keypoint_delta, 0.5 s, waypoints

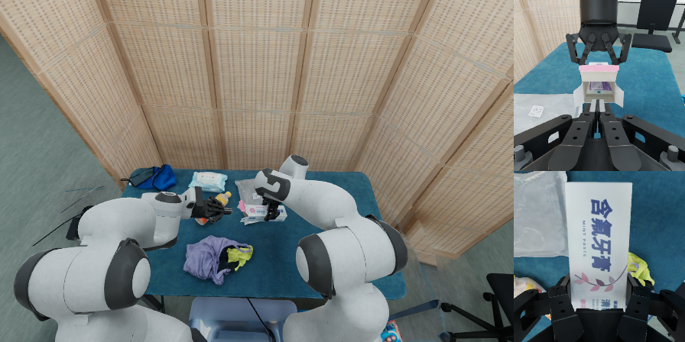R 50 963 601, -34 94 -8, 22 0 -98, 55. L -108 901 567, 88 44 19, 21 0 -98, 2. Camera 1146, 1 75 66, 100 -1 0

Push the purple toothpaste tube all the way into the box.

R638546434557512473540512550 L499499500500499504502499496
